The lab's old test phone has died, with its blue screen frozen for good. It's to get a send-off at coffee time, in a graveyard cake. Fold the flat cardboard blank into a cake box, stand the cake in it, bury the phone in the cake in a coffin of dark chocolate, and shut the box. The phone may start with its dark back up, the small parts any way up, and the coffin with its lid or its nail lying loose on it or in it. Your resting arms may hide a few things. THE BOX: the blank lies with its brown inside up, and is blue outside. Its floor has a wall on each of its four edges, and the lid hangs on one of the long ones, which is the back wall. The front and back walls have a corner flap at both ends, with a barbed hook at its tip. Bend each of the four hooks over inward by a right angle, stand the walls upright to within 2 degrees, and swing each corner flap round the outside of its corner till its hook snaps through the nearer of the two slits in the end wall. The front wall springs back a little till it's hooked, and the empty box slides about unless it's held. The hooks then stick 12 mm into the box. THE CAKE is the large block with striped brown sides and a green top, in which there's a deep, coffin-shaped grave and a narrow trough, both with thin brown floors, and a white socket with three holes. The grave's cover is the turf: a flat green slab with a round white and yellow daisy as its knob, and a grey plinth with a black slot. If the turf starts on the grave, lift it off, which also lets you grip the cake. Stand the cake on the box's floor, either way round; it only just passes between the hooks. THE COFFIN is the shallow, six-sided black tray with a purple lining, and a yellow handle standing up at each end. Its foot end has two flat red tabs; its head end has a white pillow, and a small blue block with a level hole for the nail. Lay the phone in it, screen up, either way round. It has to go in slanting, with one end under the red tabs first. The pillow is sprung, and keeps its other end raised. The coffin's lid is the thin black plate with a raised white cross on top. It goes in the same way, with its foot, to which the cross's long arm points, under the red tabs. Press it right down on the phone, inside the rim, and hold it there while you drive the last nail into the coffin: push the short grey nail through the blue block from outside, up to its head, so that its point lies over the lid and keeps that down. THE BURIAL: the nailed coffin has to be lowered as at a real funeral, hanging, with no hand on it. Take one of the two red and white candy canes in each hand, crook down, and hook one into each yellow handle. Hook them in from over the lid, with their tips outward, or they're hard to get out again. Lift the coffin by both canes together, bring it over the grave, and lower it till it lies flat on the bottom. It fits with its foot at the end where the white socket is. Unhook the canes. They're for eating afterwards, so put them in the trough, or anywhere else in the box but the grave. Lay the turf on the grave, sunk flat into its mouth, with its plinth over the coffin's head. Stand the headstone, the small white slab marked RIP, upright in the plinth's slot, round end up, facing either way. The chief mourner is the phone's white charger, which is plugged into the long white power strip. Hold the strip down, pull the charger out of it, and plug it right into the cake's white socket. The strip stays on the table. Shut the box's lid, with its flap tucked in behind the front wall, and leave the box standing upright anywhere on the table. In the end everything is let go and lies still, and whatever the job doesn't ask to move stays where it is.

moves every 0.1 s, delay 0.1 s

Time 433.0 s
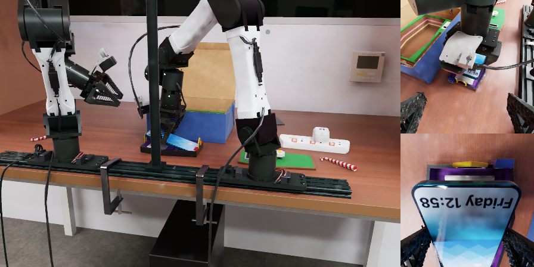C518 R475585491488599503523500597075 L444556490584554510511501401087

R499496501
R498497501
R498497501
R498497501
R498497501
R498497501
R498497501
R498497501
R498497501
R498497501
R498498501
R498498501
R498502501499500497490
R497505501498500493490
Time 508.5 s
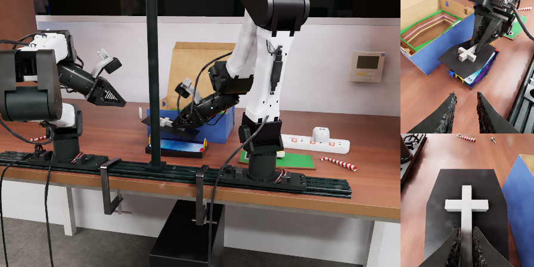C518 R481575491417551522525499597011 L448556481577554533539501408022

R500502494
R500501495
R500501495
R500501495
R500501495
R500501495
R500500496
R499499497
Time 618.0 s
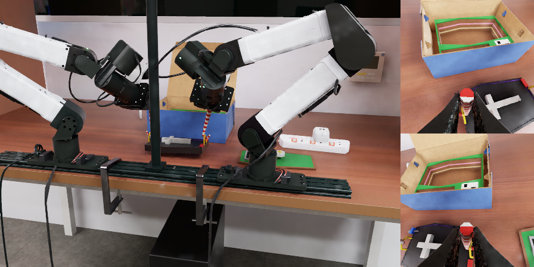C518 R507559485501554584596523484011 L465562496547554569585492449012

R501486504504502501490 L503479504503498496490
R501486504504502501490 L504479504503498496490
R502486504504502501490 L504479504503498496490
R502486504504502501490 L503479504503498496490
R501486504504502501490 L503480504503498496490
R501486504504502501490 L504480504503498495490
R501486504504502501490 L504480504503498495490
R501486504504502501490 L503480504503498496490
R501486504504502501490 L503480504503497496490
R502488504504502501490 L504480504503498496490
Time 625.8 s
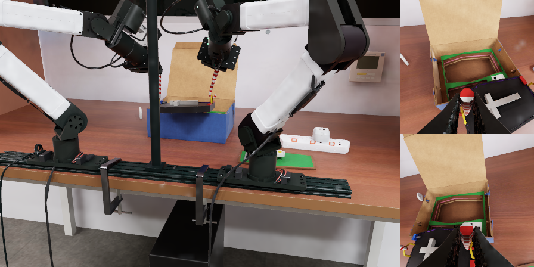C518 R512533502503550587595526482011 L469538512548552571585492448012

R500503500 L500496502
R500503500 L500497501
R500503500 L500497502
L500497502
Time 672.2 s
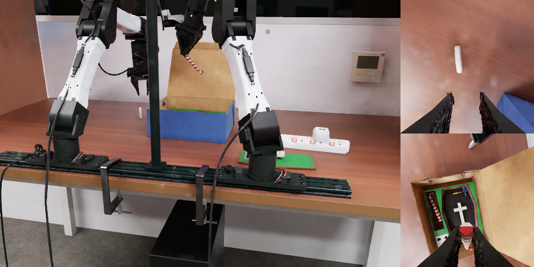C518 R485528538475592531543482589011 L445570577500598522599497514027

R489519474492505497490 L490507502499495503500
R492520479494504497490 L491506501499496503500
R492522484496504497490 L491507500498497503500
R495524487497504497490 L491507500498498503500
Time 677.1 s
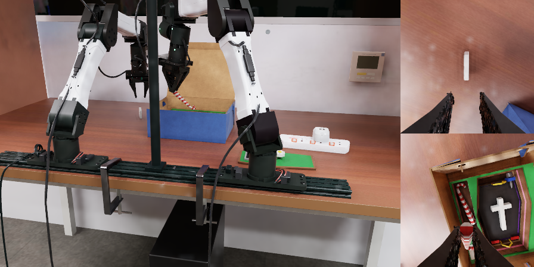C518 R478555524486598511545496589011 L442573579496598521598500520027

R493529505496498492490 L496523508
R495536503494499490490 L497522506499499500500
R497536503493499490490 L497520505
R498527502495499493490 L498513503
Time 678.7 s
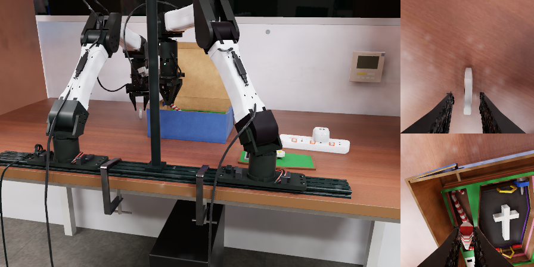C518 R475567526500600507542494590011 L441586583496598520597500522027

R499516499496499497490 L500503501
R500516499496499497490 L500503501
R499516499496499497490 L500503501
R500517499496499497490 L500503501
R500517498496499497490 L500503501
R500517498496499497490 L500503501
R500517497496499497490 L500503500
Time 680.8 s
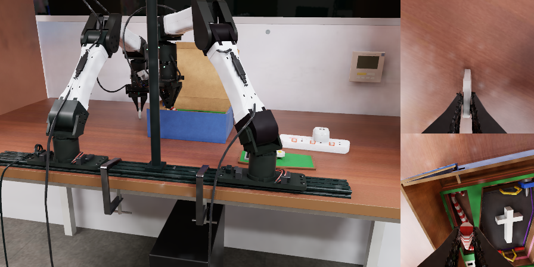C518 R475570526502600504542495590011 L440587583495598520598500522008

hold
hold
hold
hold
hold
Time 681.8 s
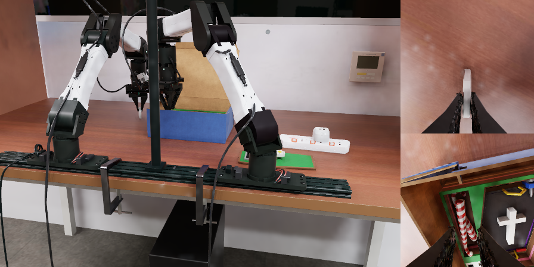C518 R475571526503600503542496591022 L440587583496598520598500522008

hold
hold
hold
hold
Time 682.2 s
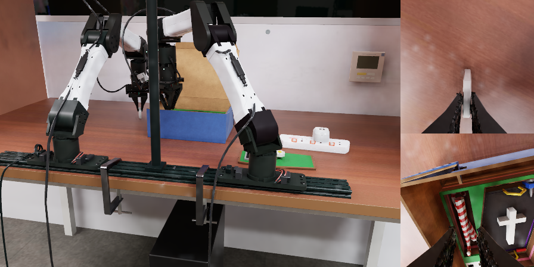C518 R475571526503600503542496591021 L440587583496598520598500522008

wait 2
R501494503502500501500 L500491500
R502488506504500502500 L500481500
R502478508507500504500 L500469499
R501467509511500507500 L501459503504501500493
R507453507514500509500 L503455499509508497493
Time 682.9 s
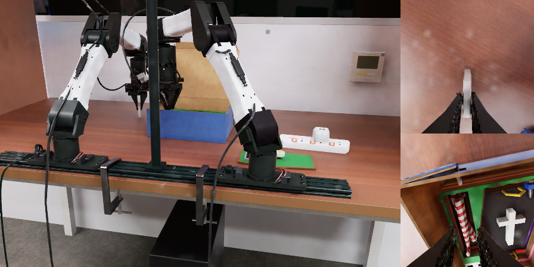C518 R474570527501600506541494591021 L440584581495599516598501522008

R516441502515500510500 L505452491512515495493
R528447492513505509500 L505450483514520494493
R536461484510509507500 L505449482515522493493
R532478481505509505500 L503458485513518495493
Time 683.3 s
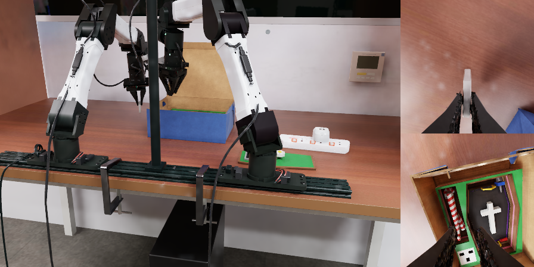C518 R480556527492598521545485588021 L442577577504597526600493507008

R532491478503513504500 L502467484511518496493
R533500475501516504500 L502471484510518496493
R535502472500518503500 L502471483510518496493
R536500473501520504500 L503466485512518495493
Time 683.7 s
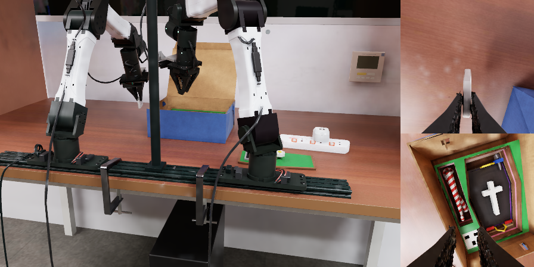C518 R489557519493597522555485582021 L443573572513594530599489491008

R537500472502521504500 L504464484513519494493
R536501473502520504500 L504466484513518495493
R536502473502521504500 L504467484513519495493
R537504472502521504500 L505468483513519495493
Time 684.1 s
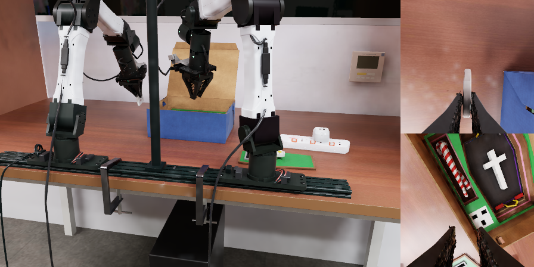C518 R498558512493597523567487573021 L444569567522591535596485477008

R536505473501521503500 L504469483512519495493
R536505473501521503500 L505469483513519495493
R536506473502521503500 L505468483514519494493
R535507473502520503500 L505470483513519494493
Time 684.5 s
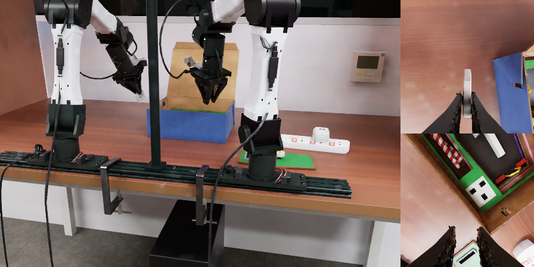C518 R508560504495597524580489559021 L445565562533587537590483460008

R535507473502520503500 L506469482513519494493
R536508473501521503500 L506469482514520494493
R534509473501520503500 L507470482514519494493
R533509472501520503500 L506469482514519494493
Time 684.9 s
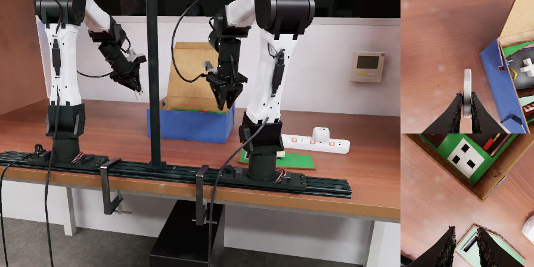C518 R519563495498597525590491543021 L445561556544582537581481445008

R534510471501519503500 L507470481515520494493
R532510471501519503500 L506471481514519494493
R532512469500518503500 L507472480514520494493
R532513468500518503500 L507471478514520494493
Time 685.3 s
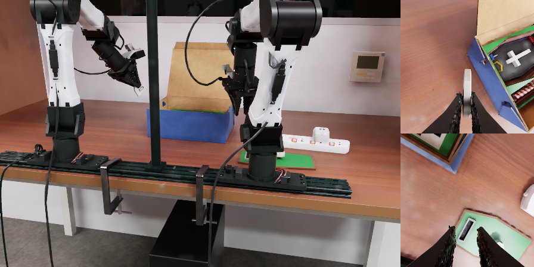C518 R530565488501596527597492524021 L447556552555575536570482431008

R530513470499517504500 L507473477513519494493
R528513470499516504500 L507472477514519494493
R527514469499516504500 L507472477514520494493
R525514470500514504500 L506474477514519494493
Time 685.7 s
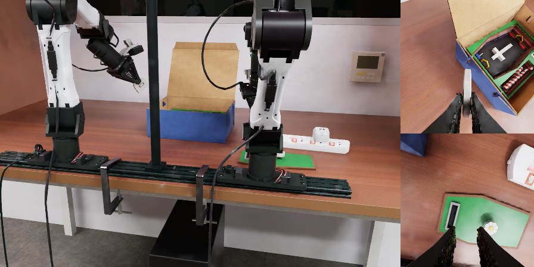C518 R543568478506597525600494499021 L448552545565569531555485418008

R522513472500512504500 L506474479514519494493
R519512475500509504500 L506474480514517494493
R515512477500507504500 L506475482513516494493
R510511481501505503500 L506475485513513495493
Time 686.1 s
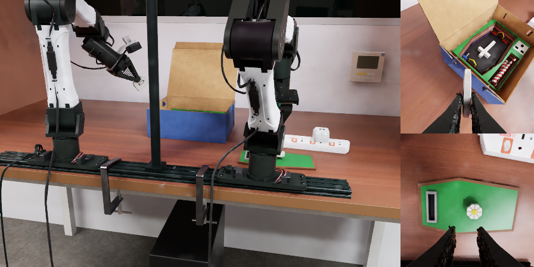C518 R551570471508597524599496484021 L449549541572565525543487411008

R506511484501503503500 L505476487512511495493
R500509490501500503500 L504475487512511495493
R496507493500499503500 L503476487511511495493
R494506496500498503500 L503475489512510495493
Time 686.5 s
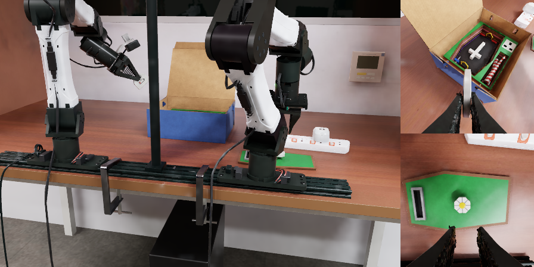C518 R555571468508597524598497478021 L450548537577561520534489406008

R494506496 L503474491513510496493
R495506496 L503474491513509496493
R495505496 L503473492513509496493
R495505496 L503473495513508496493
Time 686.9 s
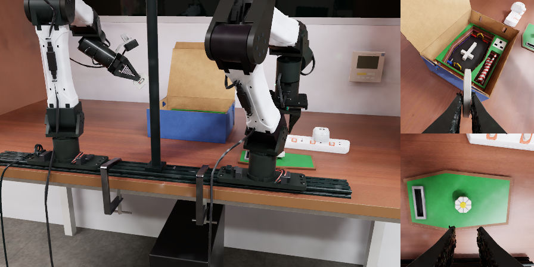C518 R555571468508597524598497480021 L450547533580558515525492404008

R495506496 L502473498512506496493
R495506496 L502475500511504497493
R495506496 L501477500509502497493
R495506496 L501479500508502498493
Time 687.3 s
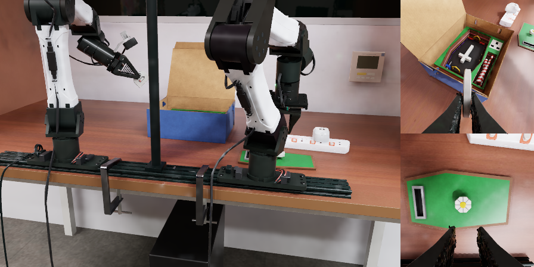C518 R555571468508597524598497480021 L451545532581556515521495402008

R495506496 L501479500507501498493
R495505497 L501479500507501498493
R497502499 L501479500507501498493
L501479499507501498493
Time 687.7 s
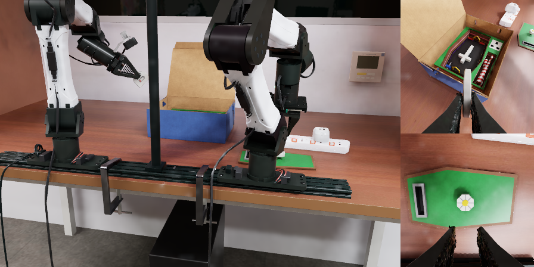C518 R554572467506597523598499480021 L451545532581556515521495402008

L501479499507501498493
L501479499507501498493
L501479499507501498493
L501479499507501498493
L501481500506501498493
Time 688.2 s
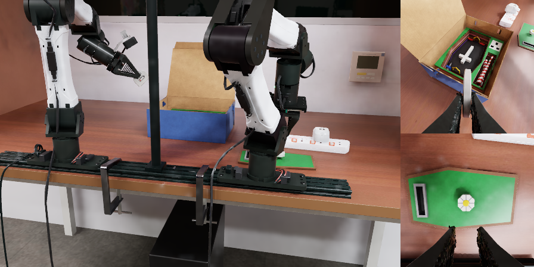C518 R554572467506597524598499480021 L451544532582556515521496402008

L500488500504501498493
L500495500
hold
hold
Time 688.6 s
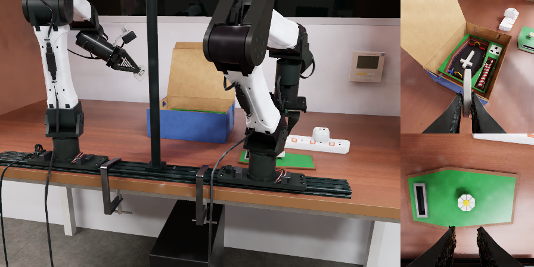C518 R554573467506597524598499480021 L451540532583554517520500402008

hold
R500503501501500500534
R499506503501500500534
R500513506501500500517
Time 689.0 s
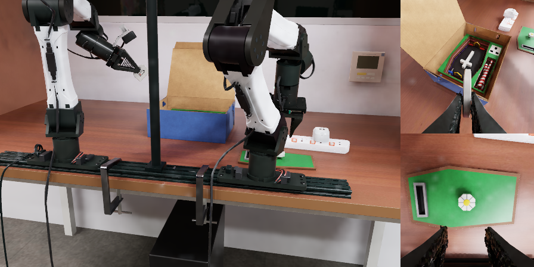C518 R553574466505597524598500480054 L451540532583553517520500402008

R501518508
R500521507
R499521506
R499520505
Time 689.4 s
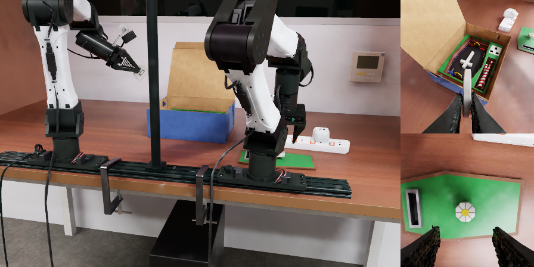C518 R554579469507596526598499480055 L451540532583553517520500402008

R500517504
R500512502
R500510502
R500509503
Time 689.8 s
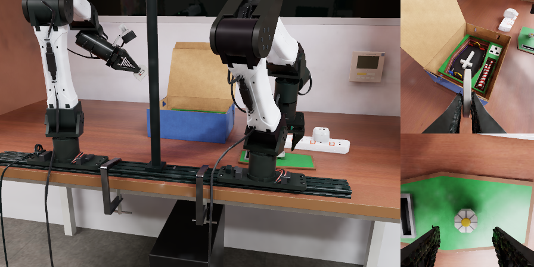C518 R554584470506596526598499480055 L451540532583553517520500402008

R500509503
R500509503
R501509503
R501510503
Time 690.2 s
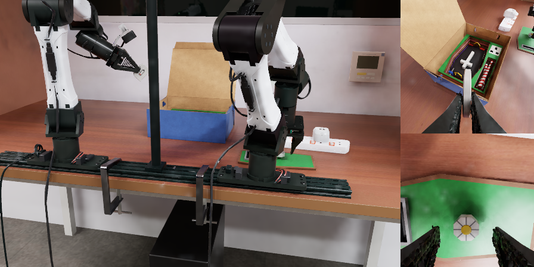C518 R554587471506596526598500480055 L451540532583553517520500402008

R500508502
R500505500
hold
hold
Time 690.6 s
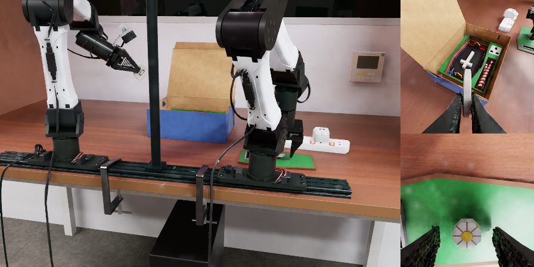C518 R554589471505597525598500480055 L451540532583553517520500402008

hold
hold
hold
R500500501499501499460
R501500500499500499460
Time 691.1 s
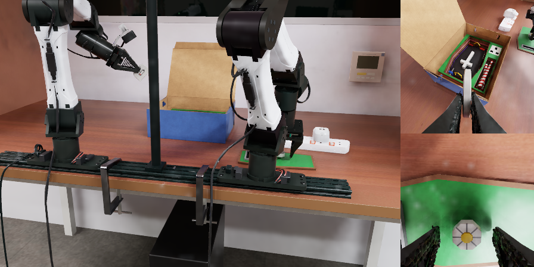C518 R554589471505597525598500480045 L451540532583553517520500402008

R502500500500501499466
R502500500500501499474
R502500500500500499474
R502500499500500499474
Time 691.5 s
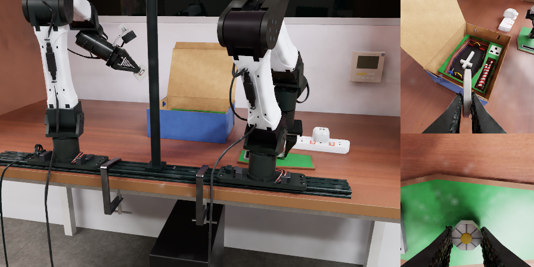C518 R554589472505597525598500480027 L451540532583553517520500402008

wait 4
R501488500
R501476500
R501463504
R504453513504500497490
R500445523505501497490
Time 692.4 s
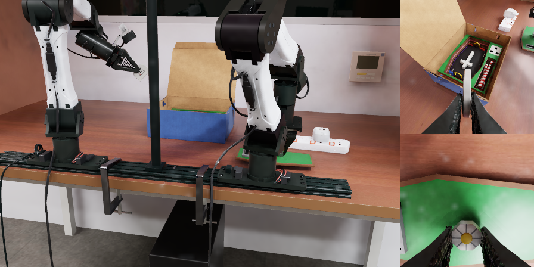C518 R552583469503598520598501480027 L451540532583553517520500402008

R493443527505502497490
R488443532505503498490
R485446533504505498490
R481450536503506499490
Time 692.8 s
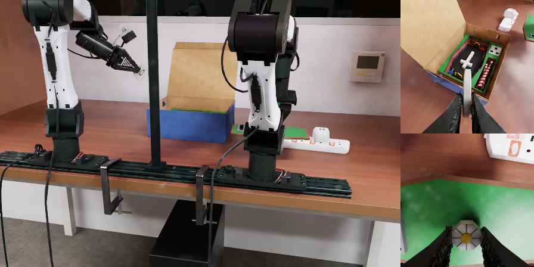C518 R548568476503597523599500485027 L451540532583553517520500402008

R479453537503507499490
R476457539503508499490
R475459541503508499490
R475466540503508499490
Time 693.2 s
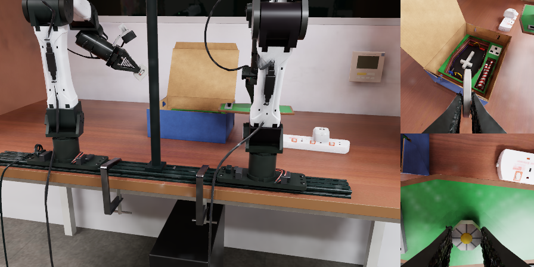C518 R538554489504597522599500485027 L451540532583553517520500402008

R477471537503508499490
R481476531503507499490
R481478532503507499490
R479480533503506500490
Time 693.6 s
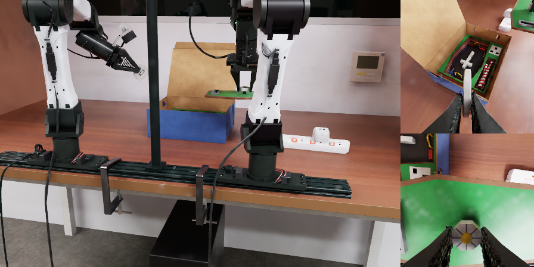C518 R531549498505597522598499482027 L451540532583553517520500402008

R480482532503505500490
R478485532503504500490
R476487534503504499490
R478489532503504499490
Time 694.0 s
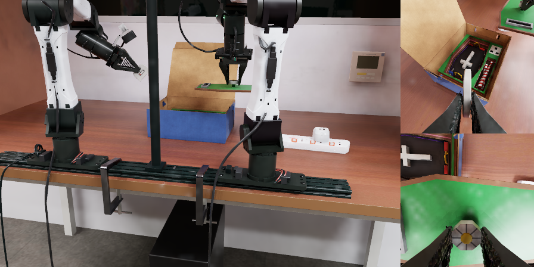C518 R523546508505597522598499481027 L451540532583553517520500402008

R478492533502504499490
R477494534503504499490
R478495533503503500490
R477500532503503500490
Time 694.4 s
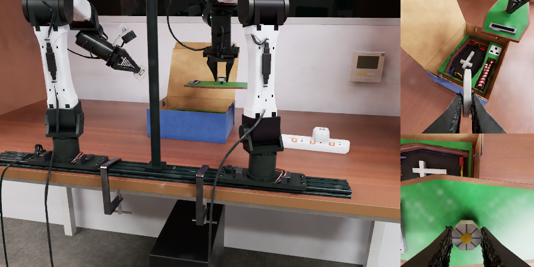C518 R515546518506597522598499480027 L451540532583553517520500402008

R477502534503503500490
R478503532503503499490
R478509532503503499490
R480512530503503499490
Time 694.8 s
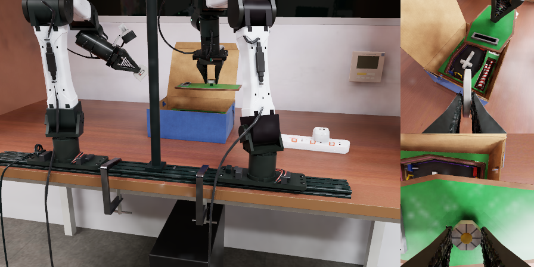C518 R507549527506597521598498479027 L451540532583553517520500402008

R481513529503503500490
R488507521503502500490
R490504518504502500490
R491502517504502500490
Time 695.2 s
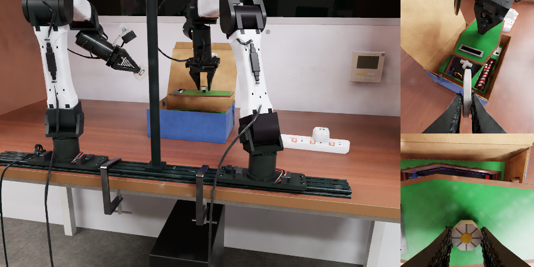C518 R502556533507598521597498478027 L451540532583553517520500402008

R490504517504502500490
R491506516503502499490
R492504514503501499490
R493501514503501500490
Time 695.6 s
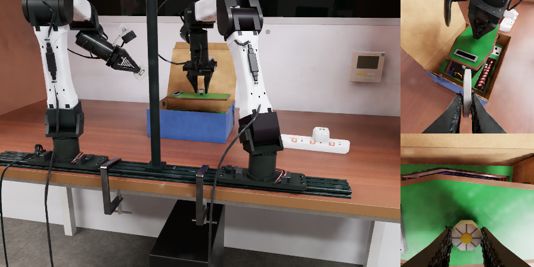C518 R500559536507597521597498477027 L451540532583553517520500402008

R494500513503501500490
R494500514503502500490
R493501513503501500490
R494500512503501500490
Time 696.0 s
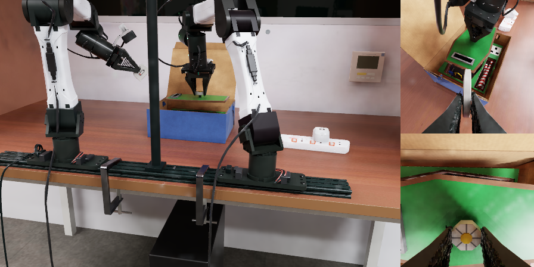C518 R499561538507597521597498477027 L451540532583553517520500402008

R495497510503501500490
R496495509503501500490
R496494509504501500490
R497495509503501500490
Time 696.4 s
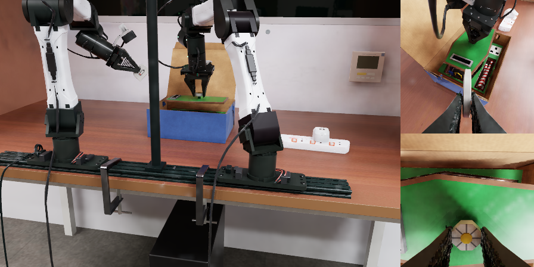C518 R498562538507597521597498477028 L451540532583553517520500402008

R497495508503501500490
R497495508503501500490
R498495508503501499490
R498495508503501499490
R498495508503501500490
R497495508
R497495507
R497495508
R497495507
R497495508
R497495507
R497495508
R497495507
R497495507
R497495507
R497494509503501500490
R496493511504502500490
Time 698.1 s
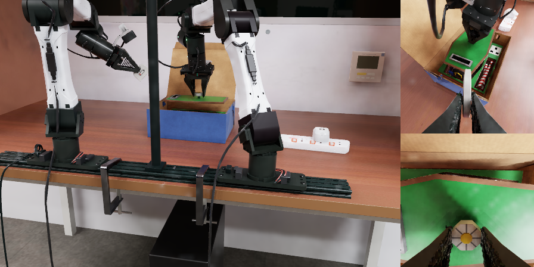C518 R498561539507597522597498477028 L451540532583553517520500402008

R497494510503502499490
R498496507
R500499503
R501501500500500499490
